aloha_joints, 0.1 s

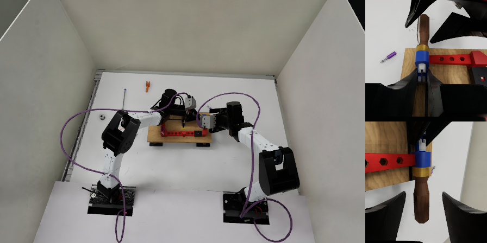R joints 15 92 50 -3 -22 -81, 399 -167 98, 55 54 -64, 74 4 67, 64. L joints -31 124 78 23 54 20, 398 -82 97, 5 -97 -23, -100 -5 0, 16. Camera -108 -23 984, 47 2 -88, 5 -100 0
[-0.544, 2.172, 1.366, 0.406, 0.940, 0.357, 0.18, 0.257, 1.599, 0.877, -0.058, -0.392, -1.408, 0.75]

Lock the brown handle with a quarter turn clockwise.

[-0.544, 2.172, 1.366, 0.406, 0.940, 0.357, 0.00, 0.267, 1.555, 0.810, 0.030, -0.359, -1.417, 0.75]
